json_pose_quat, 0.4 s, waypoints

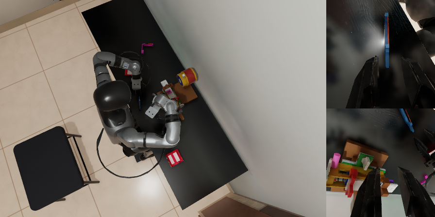R 206 3 188, -2 31 -95, -50 82 28, 21. L 142 138 59, -26 -63 -73, -93 37 1, 27. Camera 87 -322 1257, 12 25 -96, 90 -44 0
{"right": {"position": [0.206, 0.003, 0.188], "rotation": [0.031, -0.257, 0.953, 0.155], "gripper": 0.021}, "left": {"position": [0.142, 0.138, 0.059], "rotation": [0.307, 0.526, -0.768, 0.201], "gripper": 0.027}}

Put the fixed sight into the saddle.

{"right": {"position": [0.180, -0.008, 0.191], "rotation": [0.129, -0.474, 0.868, 0.079], "gripper": 0.022}, "left": {"rotation": [0.306, 0.526, -0.767, 0.201], "gripper": 0.026}}
